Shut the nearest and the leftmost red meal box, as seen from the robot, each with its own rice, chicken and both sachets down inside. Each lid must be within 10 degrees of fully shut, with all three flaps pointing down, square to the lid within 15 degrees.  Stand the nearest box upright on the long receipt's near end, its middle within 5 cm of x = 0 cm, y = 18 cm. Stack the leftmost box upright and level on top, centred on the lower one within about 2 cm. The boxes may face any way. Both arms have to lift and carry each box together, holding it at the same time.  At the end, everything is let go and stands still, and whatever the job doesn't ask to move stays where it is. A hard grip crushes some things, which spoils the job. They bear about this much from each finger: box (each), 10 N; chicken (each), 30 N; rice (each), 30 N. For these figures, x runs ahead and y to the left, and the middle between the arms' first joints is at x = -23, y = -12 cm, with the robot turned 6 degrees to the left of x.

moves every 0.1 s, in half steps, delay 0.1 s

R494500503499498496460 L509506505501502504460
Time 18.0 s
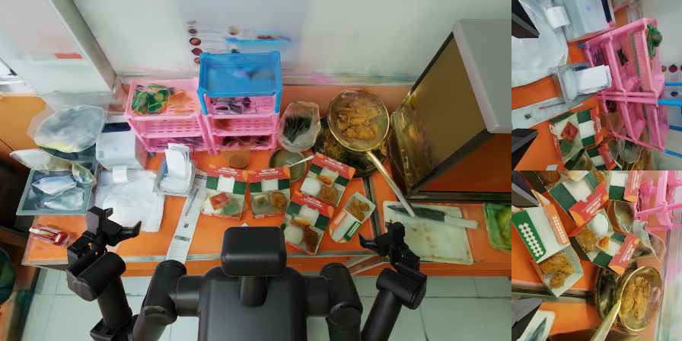C566 R609788322473559576593498536107e577769213 L391754325532558575592502460106e402771230

R487498506497498494460 L518510511501506508460
R483498507497496492460 L527514514502508510460
R483498507496496490460e524478484 L524516512502508510460
R483500507496496490460e527474481 L526516512502508510460
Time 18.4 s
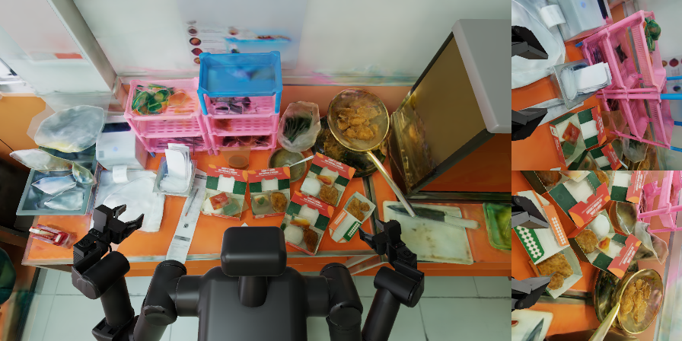C566 R607787323474561575593494537060e578768212 L394756327531558575590508457060e403771230

R480502503497494492460 L524516512502508510460
R485502504497496496462 L520512509501506508462
R487500506497496494475 L520512509501506508476
R485498506497496492491e523480492 L522512511501506508492
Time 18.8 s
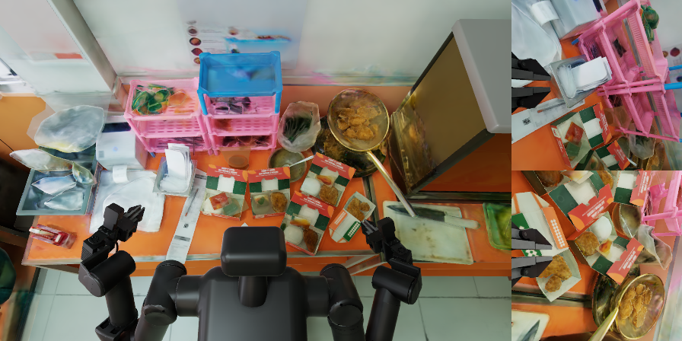C566 R604787324475564573591490539004e582765210 L399758329530559574587515453004e405771228

R483498507496496490500e525478490 L524514512500508510500
R483500505496494490500 L526516512500508510500e496492486
R481500505497494492500 L526516512502508510500
R483500505497496492500 L526516510502508510500
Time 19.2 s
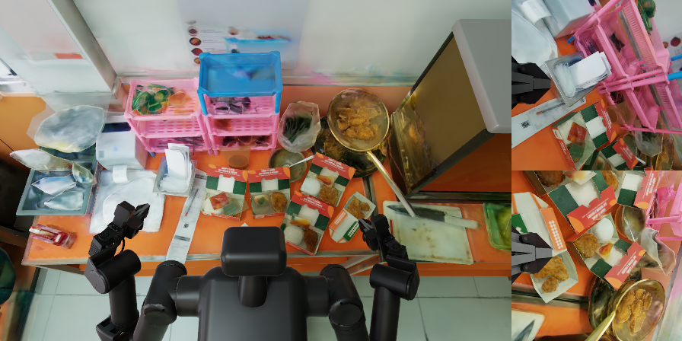C566 R601787326477567571590486542000e586762209 L403761332530561574583521449000e405771227

R486500504497498494500 L519512507501506508500
R487500506497496494500 L520512509501506508500
R485500506497496492500e522486500 L522512513502508510500
R483498507498496490500 L526514512500508510500
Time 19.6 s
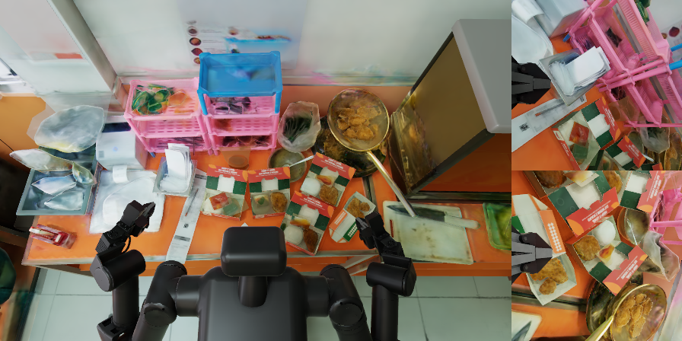C566 R599787327479569569588482544000e588761210 L407763334529562573580527446000e405770225

R481500505497494492500 L526514512500508510500
R481500507497496492500 L526514512502508510500
R483498509497496492500 L526514512502508510500
R485498506499496494500 L521512507501508506500
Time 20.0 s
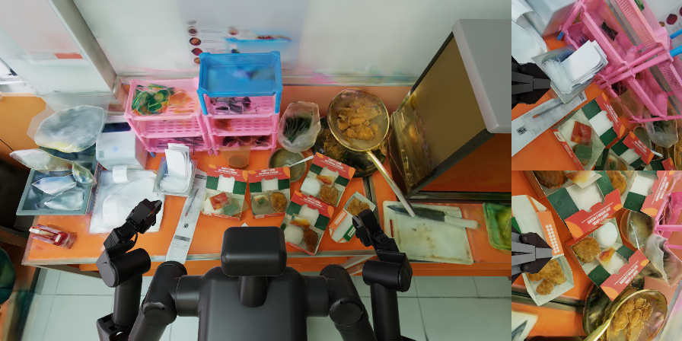C566 R596787328482572567586478546000e593759211 L411765337528563573575534443000e402768225

R487498506499496492500 L522512509501508508500
R485500506497496492500 L520514511502506510500
R481498507497496492500 L526516512500508510500
R481498509499496492500 L526514512500508510500
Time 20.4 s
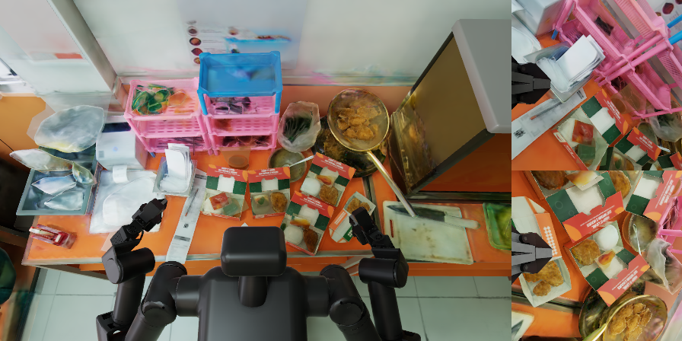C566 R593787329484574565584475549000e596758213 L415768339527564572570539440000e400767225

R481498509499494492500 L526514512502508510500
R483498507497494492500 L526514512502508510500
R483498507497496492500 L526516512500508510500
R481498509499496492500 L526514512500508510500e488498514
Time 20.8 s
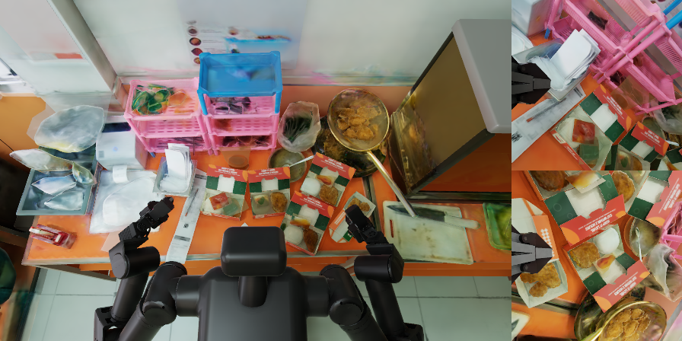C566 R590787331486576563581472552000e601757217 L420770342526565572564545437000e396765227

R481498509499496492500 L526512512502508510500e490500516
R481498509498496490500 L529512514503510508500
R481498509498494490500 L525514514502508510500
R481500507497494492500 L523514515502508510500
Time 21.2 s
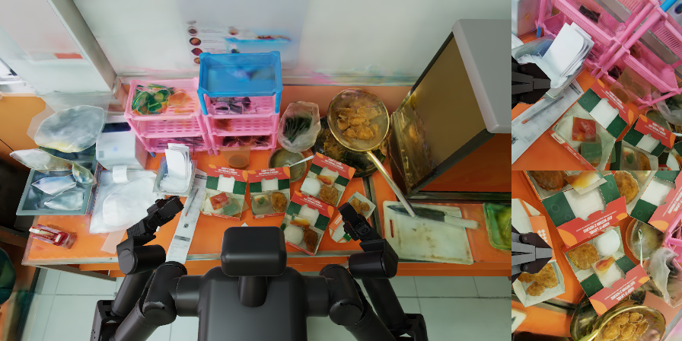C566 R587787332490578562578467554000e605756222 L424773345525566571557550434000e393764230

R485500506497496494500 L522510513501508508500
R483498509499496494500 L520512513501506508500
R483500507499496492500 L523512515502506510500
R481500507499494492500 L525514514502508510500
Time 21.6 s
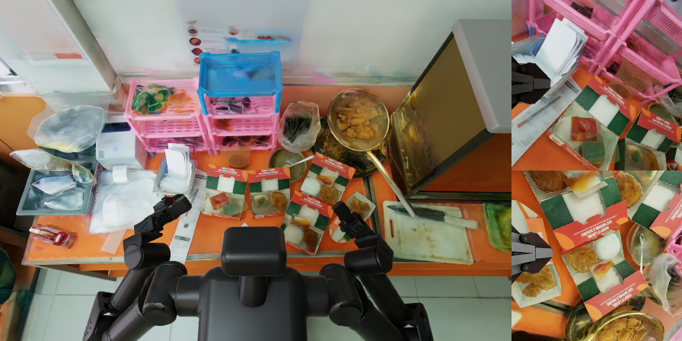C566 R584787333492580560575465556000e610755227 L429776347524567571550554432000e390762234

R481500507499494492500 L525512514502508510500e492502528
R483502507498496490500 L523512515502506510500e494504527
R483500509498496490500 L527512514501508508500
R483498509499496494500 L520510513503506506500
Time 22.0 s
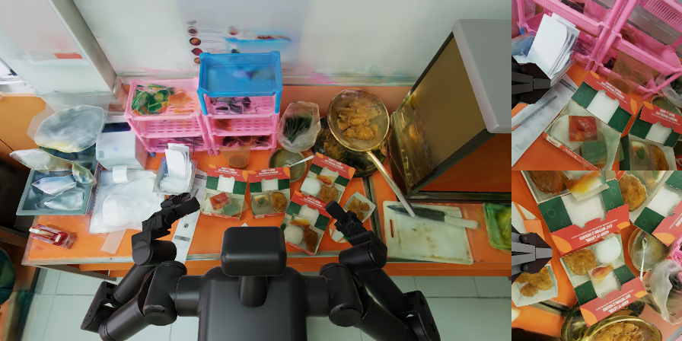C566 R581788334496581558571462559000e614754234 L433778350522568570543558431000e387762240

R483500507499494494500 L518510513503506508500
R483504505497494492500 L522512513502506510500
R481504505497496492500 L523510515502506510500
R483504505501492496500 L525510516501508508500
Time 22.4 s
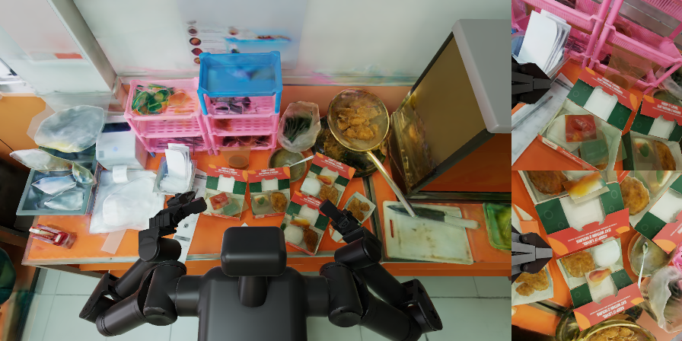C566 R578789335498582557567459562000e616753241 L437781352521568570537561430000e385761246

R490504504 L514506512501504506500
R496500503e495510505 L503500506e507508505
Re492512503 Le509510494
R493506497
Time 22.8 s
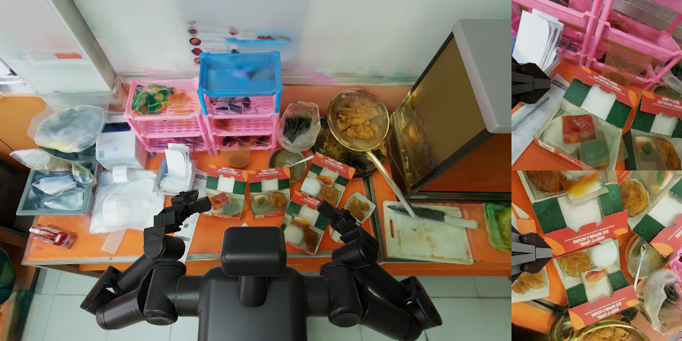C566 R577789336498582558565457563000e616753242 L439782354520568570533563429000e384761250

hold
hold
hold
hold
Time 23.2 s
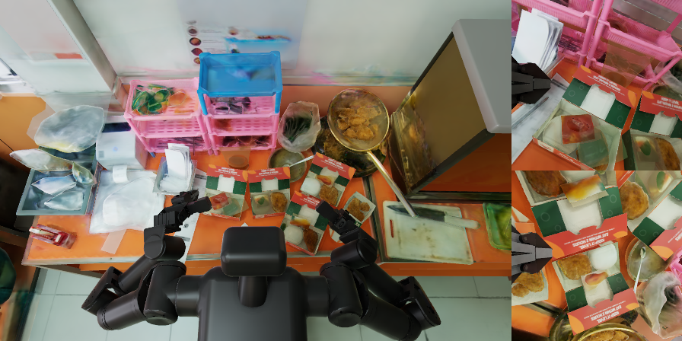C566 R577789336497582557565458563000e616754242 L439782354521568570533562429000e385762250

hold
hold
Re488518500
Re469538495
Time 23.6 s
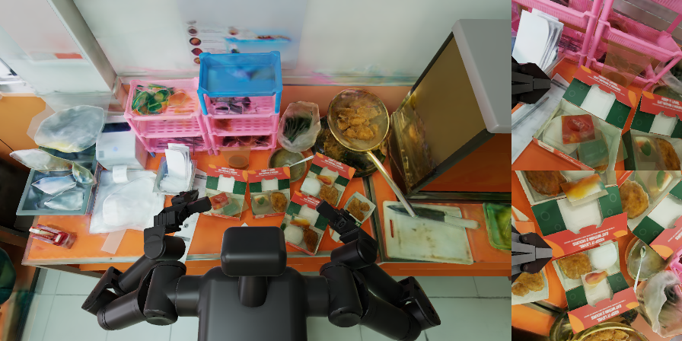C566 R577789336498582558565457563000e615755242 L439782354520568570533562429000e385762250

R493508495e456550489
R491510493e447552484
R484516488492498503500e440554481
R478524487491498506500e432556480
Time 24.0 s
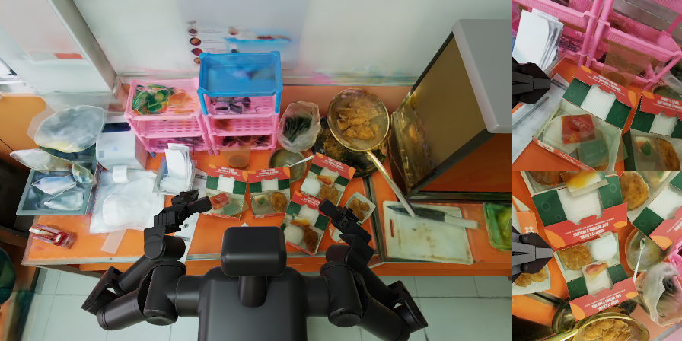C566 R580786337500580560565454561000e608762239 L439782354520568570533562429000e385762250

R476524488493496505500e425556475
R481518485492496503500
R494514485492500499500
R494510491494498499500
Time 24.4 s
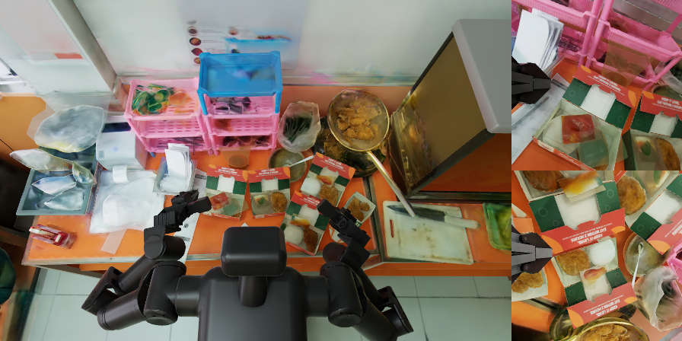C566 R577788337498581559566457562000e601768236 L439782354520568570533562429000e385762250

R495504497
hold
hold
hold
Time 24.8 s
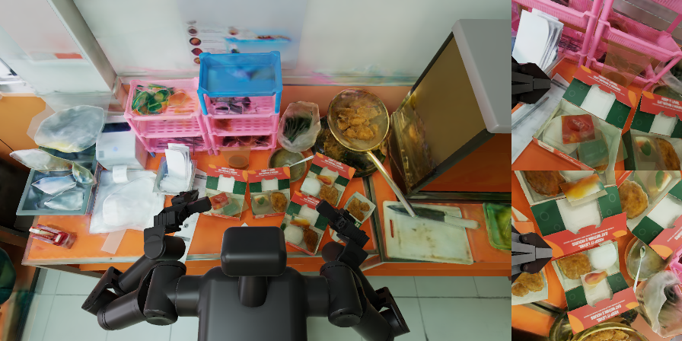C566 R577789336497582557565458563000e599769236 L439782354520568570533562429000e385762250

hold
hold
hold
hold
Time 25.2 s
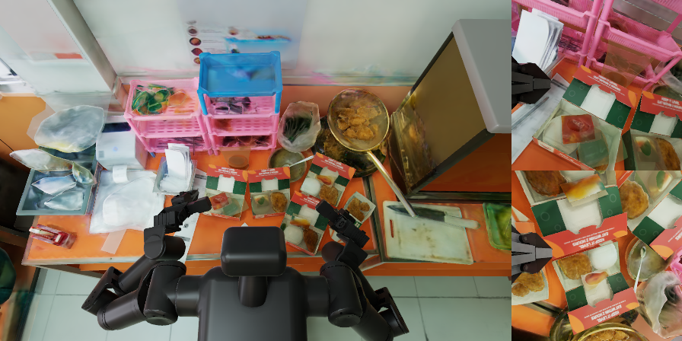C566 R577789336497582557565458563000e598770236 L439782354520568570533562429000e385762250

R494502501499500496500 L511504506501504504500
R486504502499498492500 L520508513503506506500
R478506503498494490500e483518519 L525508516503506508500
R479506505498494490500e470524513 L525506516504506510500
R478510503497498492500 L525506516502508510500
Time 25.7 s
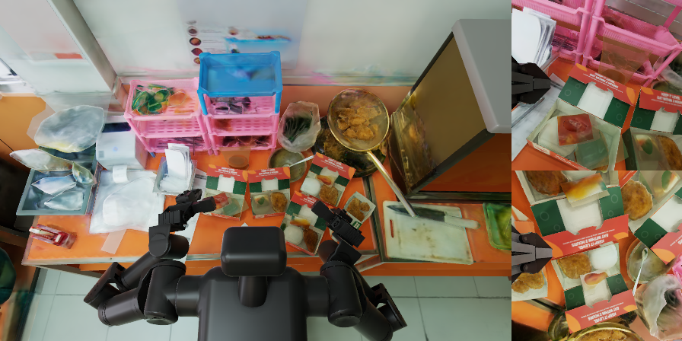C566 R575790336502582557561454565000e598771239 L443784356520568570528565429000e385762254

R481508505497498492500 L525506518502508510500
R479508505499496492500 L523506519504506510500e513512532
R485504504499496494500e471518498 L518502513503504506500e513512518
R484506501497496494500e465520495 L520506511501506504500
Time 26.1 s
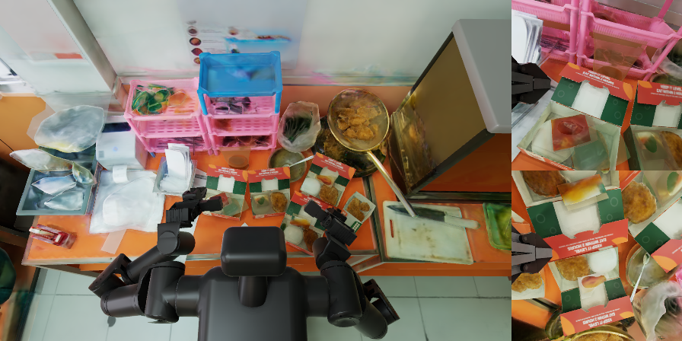C566 R572791337506583556557451566000e594774242 L447785359518569570520567429000e386764261

R486506502499500494500 L523508515501506506500
R482510503499498492500 L525510516503506508500
R480510503499496492500 L527508516503506508500
R480510503497496492500 L525508516502506510500
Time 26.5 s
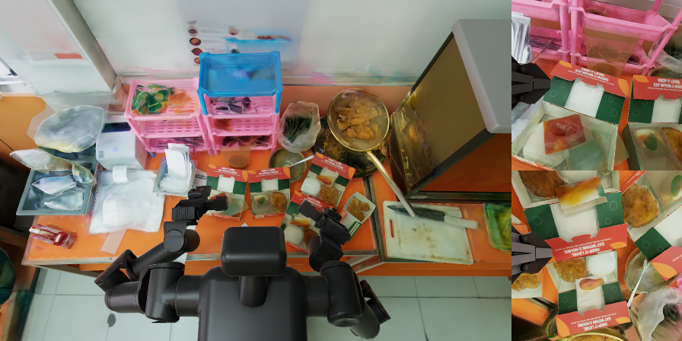C566 R569792337510583555553449567000e588777242 L451788361517569570514569429000e389766265

R480508503497496492500e464516500 L525508516502508510500
R481508505499496492500e457518495 L527508518503508508500
R484508503499498494500 L521506515503506506500
R486510500499498494500 L520508513501504506500
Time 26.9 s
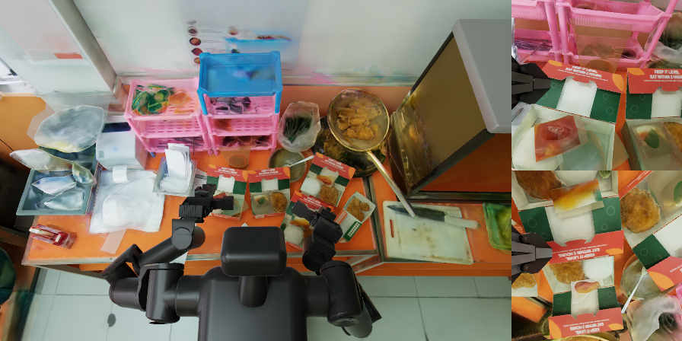C566 R566794338514583554549447569000e582780242 L456790364516569570507570429000e391767270

R484510503497496492500 L520510513501504508500
R482510503497496492500e465510493 L524512512503506508500
R485510504499498494500e460510490 L520510513503506506500
R488510502499500496500 L518508513503506506500
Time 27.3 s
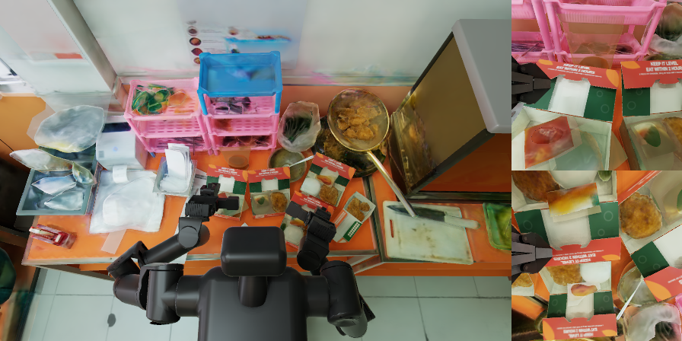C566 R563795339518583553544445571000e578782242 L460792366515570570501571430000e394769273

R490510500499498494500 L516506512503504506500
R488508500499498494500 L516506510501504504500
R488506502499498496500 L514506510501504504500
R488506502499498496500 L512504510
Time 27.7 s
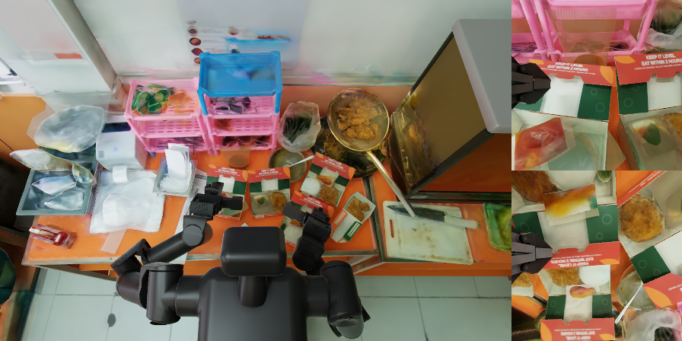C566 R562797339521582553542444571000e574783241 L463794368515569570496572430000e396770275

R490504504 L511504506501502504500
R490504504500498498500 L511504506
R492504503499498496500 L509504507503504504500
R492504501e485502494 L509502507
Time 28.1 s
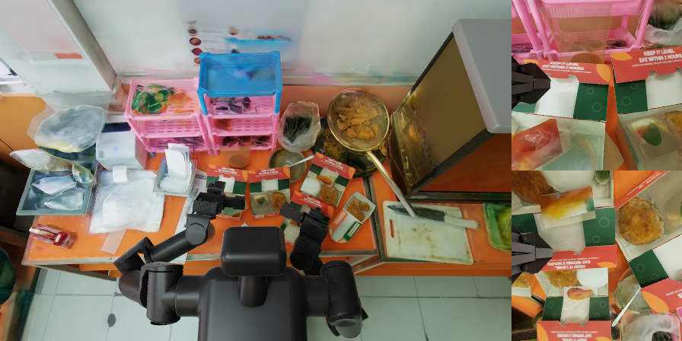C566 R560798339522582552540443572000e573783242 L464796369514570570493572431000e398770277

R492502501e487502494 L507502505
R496502501500498498500 L507500505500502502500
R498504500 L507502505
R498504500 L505500505
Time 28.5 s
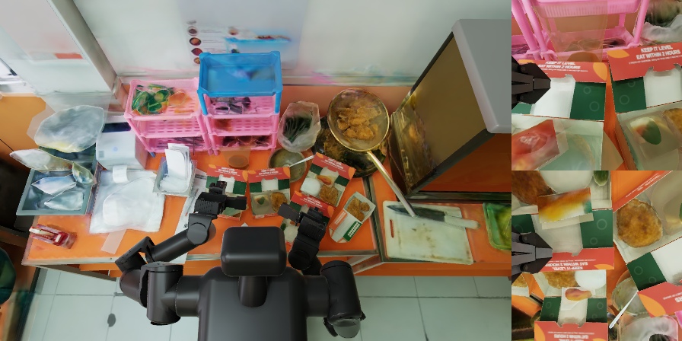C566 R559799339523582552538443573000e571783241 L466797370514570570491572431000e398770278

R496502501 L505500505502502502500
R496502501500500498500 L505500505
R496502501 L505500503
R494504501500498498500 L505500503500502502500
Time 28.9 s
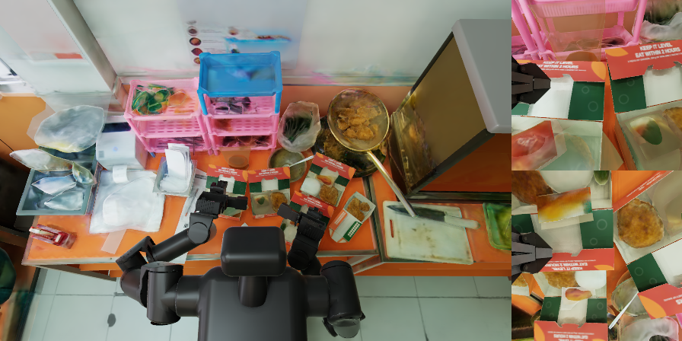C566 R559799340524582552538443573000e571783241 L466797371514569571490572431000e399771278

R494502501 L505500505
R494502501 L505500505
R496500501 L507500503
R496500501500498498500 L507500503502502502500
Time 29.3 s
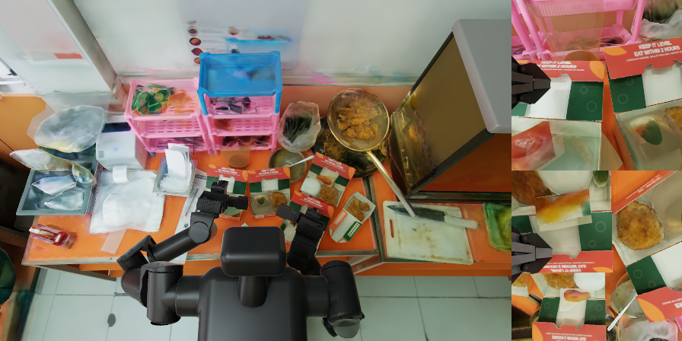C566 R558800339524582552537443573000e570784241 L467798371514570570489572431000e399771279

R496502501 L505500503
R494502501 L505500503
R496502503500500498500 L505500503
L503498504
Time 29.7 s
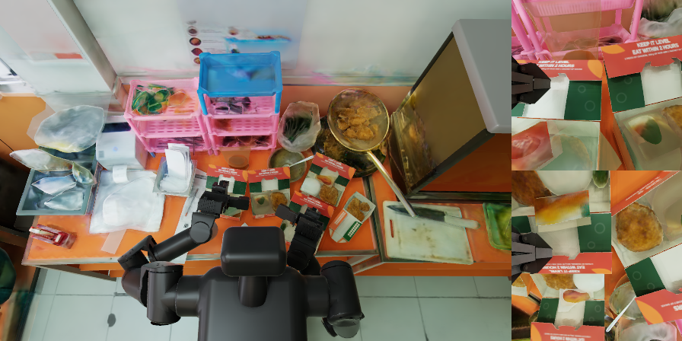C566 R558800340525582552536442574000e570784242 L468798371514569571488572432000e400771279

L503496504
L502496502
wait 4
R504510499 L505508505
R508522501 L510516511500500502500
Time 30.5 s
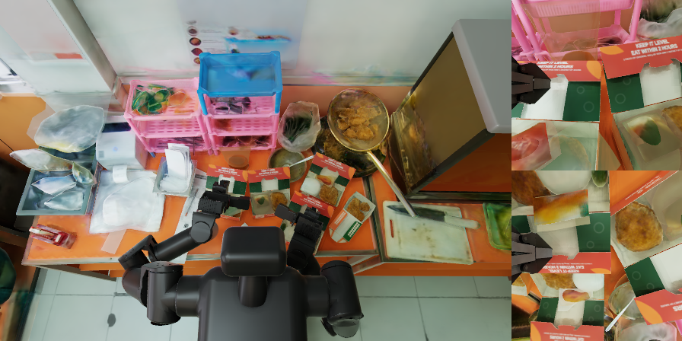C566 R558800340525582552535442573000e570784242 L468798372514569571488572432000e400771279

R512530498 L512524510
R514530498502500498500 L514522510
R514530498 L514524510
R512530498 L514524510
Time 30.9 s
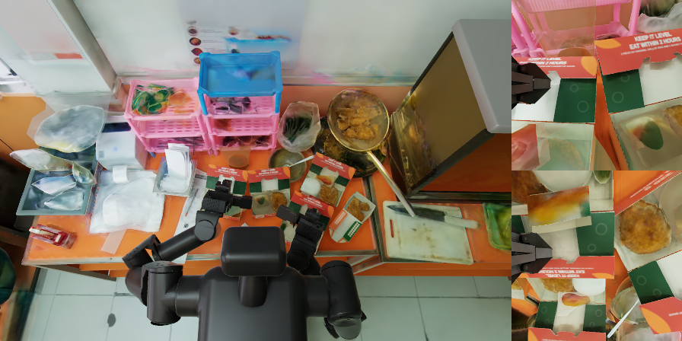C566 R559805340526581553535441573000e572783240 L470802374513569571487572432000e403773280

R512520496e525494502 L511516506
R514512496e525494502 L511510502
R514504496 L512504500
R517500493 L514502498
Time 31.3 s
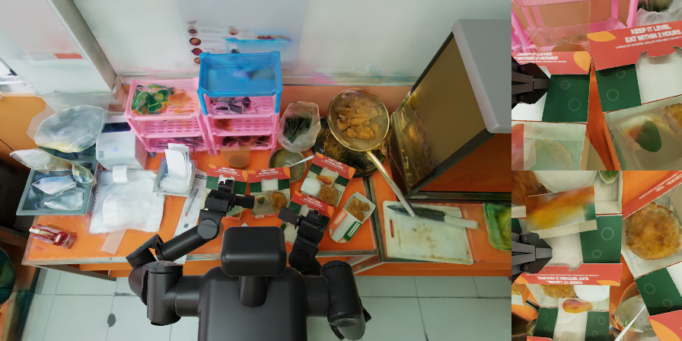C566 R561809340526581553535441573000e576782240 L473805375513569571487572432000e405774281

R515496492 L510500496
R511494494 L506500497
R509490494 L506498497
R511488492 L507496495
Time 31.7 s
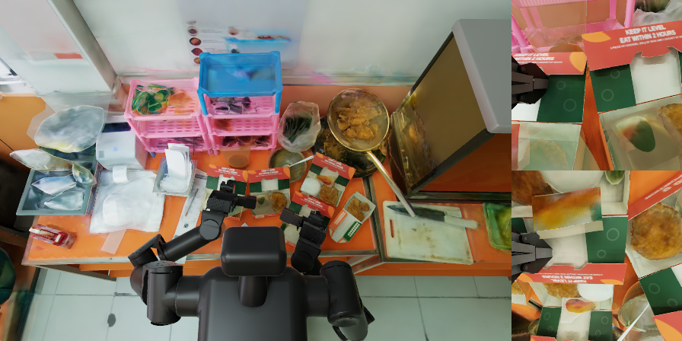C566 R563808339525581553535441573000e577781239 L474805375513569571487572432000e407774281

R504494497 L507494495
R496502503 L505494495
R497516505 L505494493
R501524506 L505494493
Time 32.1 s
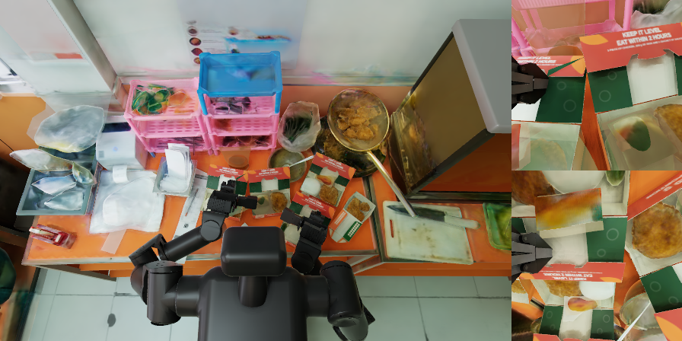C566 R563808339526581553535441573000e578781238 L475803374513569571487572432000e407774282

R503520504 L505496495
R508508497 L505494495
R511502494 L505492495
R515490494 L507492493
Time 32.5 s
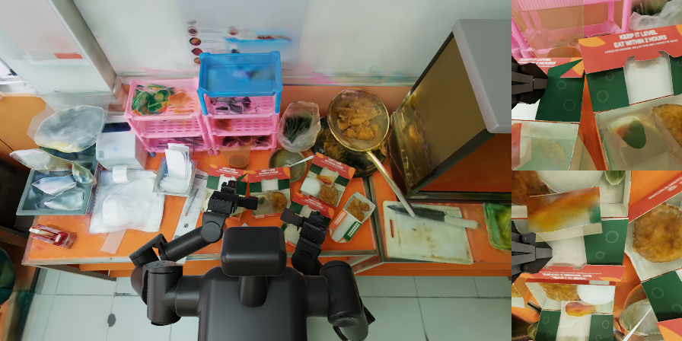C566 R564811339526581553535441573000e578781238 L476802373513569571487572432000e407775282

R515478494 L509492493
R519474493 L511492492
R521476493 L511492494
R517484493 L508494497
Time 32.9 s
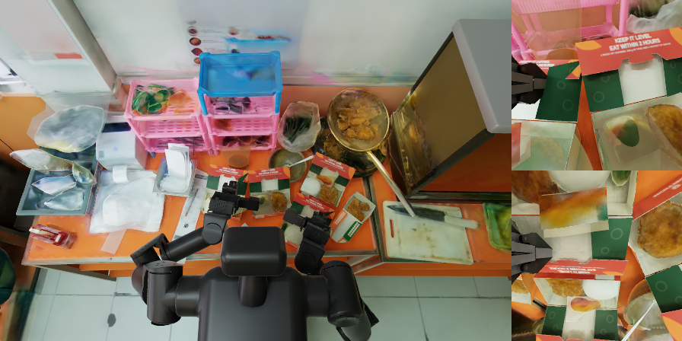C566 R566807338525581553535441573000e581780237 L477801372513569571487572432000e408775282

R517486491 L511494494
R522488488 L517490491
R521490491 L517492491
R523492490 L519494493
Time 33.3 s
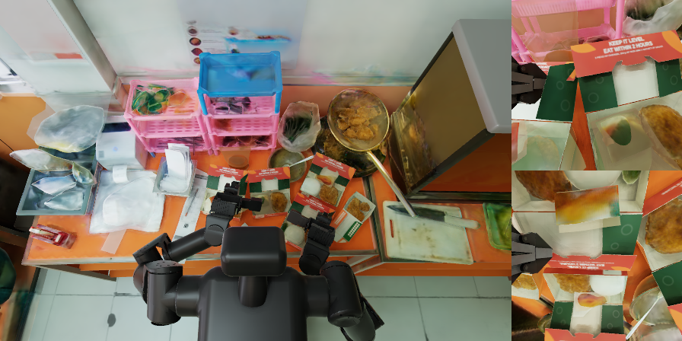C566 R570804336526581553535441573000e584778236 L479799371513569571487572432000e410775283

R526492488 L525494492
R530490485 L531494491
R530492485e517484479 L529496491
R521494491e507490483 L517498495
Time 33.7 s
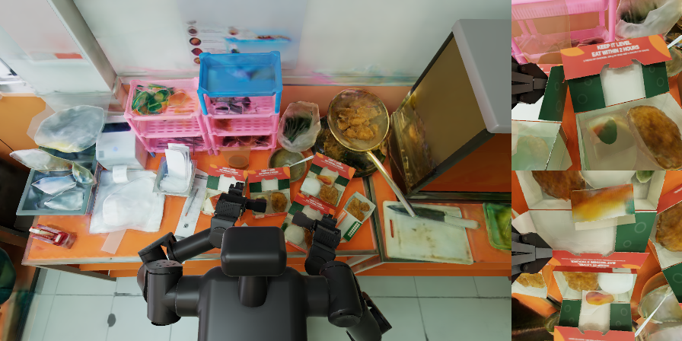C566 R574803334525581553535441573000e588775234 L484798369513569571487572432000e413776284

R513498494 L512500496
R510498496 L510502498
R498500502 L496504503
R485502508500502500500 L481506507
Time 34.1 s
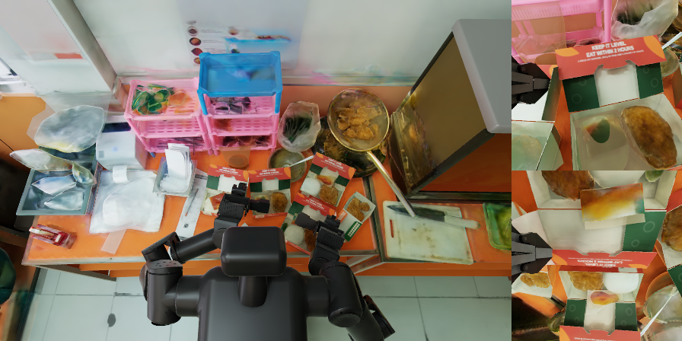C566 R576802333526581553535441573000e589774232 L486797369513569571487572432000e415777285

R474504512 L469506511
R472504515500502502500 L469508509
R474504514502504500500 L469508509
R474504514 L471508509
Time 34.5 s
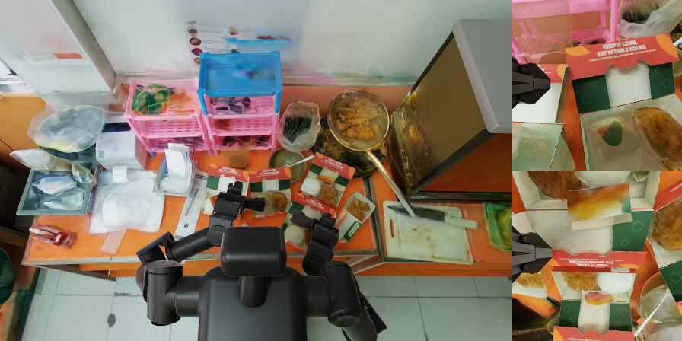C566 R572803335527581552536441572000e584777235 L482798371514569571487572432000e411776284

R472506513 L469508509
R474504514 L469508509
R483502509 L479504505
R483504509500502502500e473510508 L481508505
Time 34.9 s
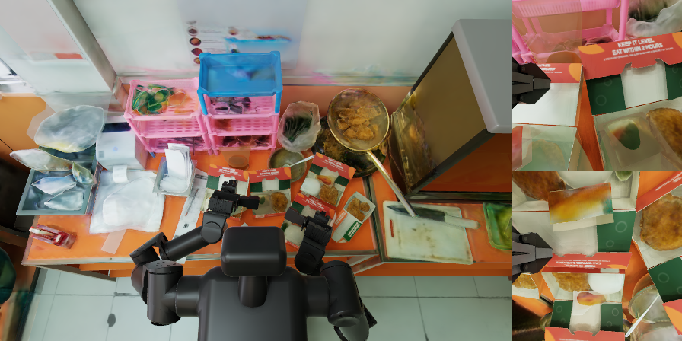C566 R567804337527581552536441572000e578781237 L476799373513569571487572432000e407774283

R479508509e469512511 L479512505
R476512512 L471514509
R476512514500502500500 L471514509
R476510514 L469516509
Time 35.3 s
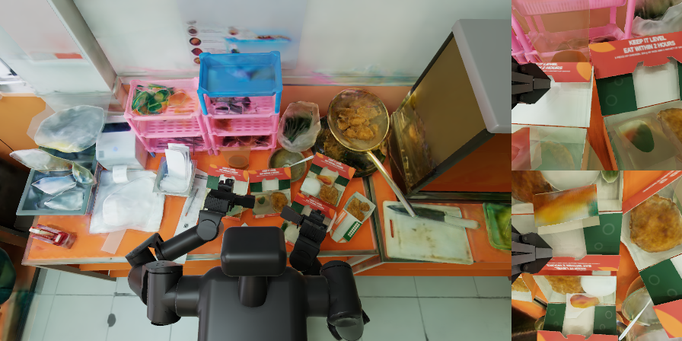C566 R563806339528581552537441572000e573782239 L472801375514569571487573432000e404773282

R474510512500502500500 L469516507
R478508512 L471516507
R478512512e494506525 L473518508
R480514511500502502500e500504526 L473522508
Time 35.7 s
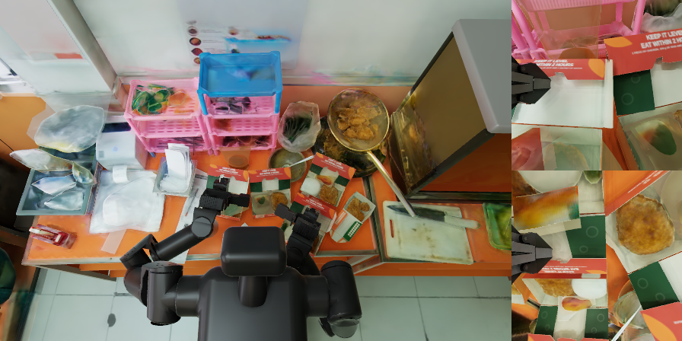C566 R558808342528581551538441571000e568784242 L467803377514569571487573432000e401772280

R480516513 L471522507
R482514511 L475520506
R485506508 L478512503
R489500508e503502520 L484506501
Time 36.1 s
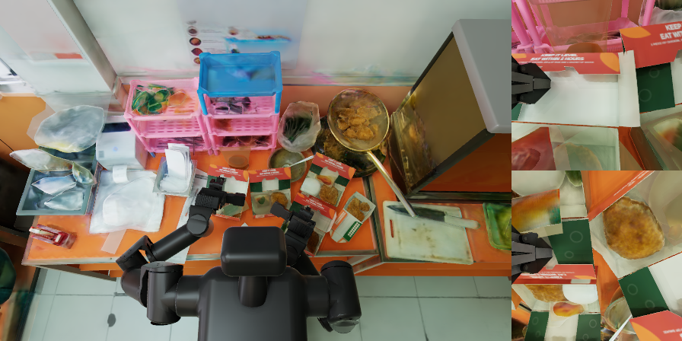C566 R554811344528581551539442571000e567785246 L463806378514569571487573432000e399770279

R493498505e507502521 L488504500
R495498505 L492502499
R496496503 L493500497
R496494503 L491498497
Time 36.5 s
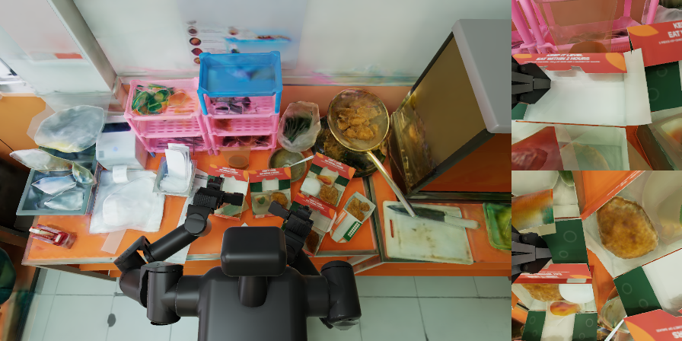C566 R553811345528581551539441571000e567785248 L461806378513569571487572432000e398770278

R496492503 L493496495
R496492503 L493494495
R496490503 L493494495
R495488505e500502512 L491494495
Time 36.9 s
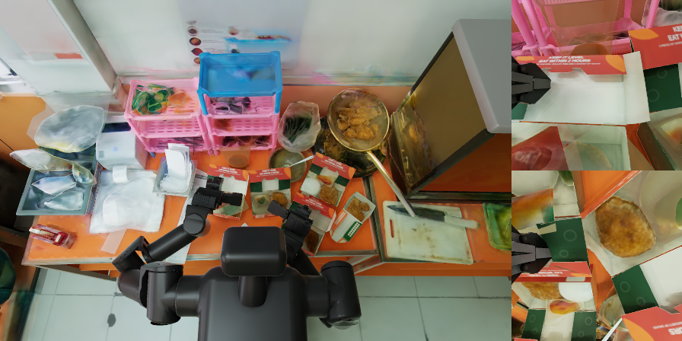C566 R552809345529581551539441571000e566785249 L461805378514569571487572432000e397769278

R495488505e500502512 L491494495
R495488505 L489494496
R494490503 L489494496
R493490505 L489494496e496500488
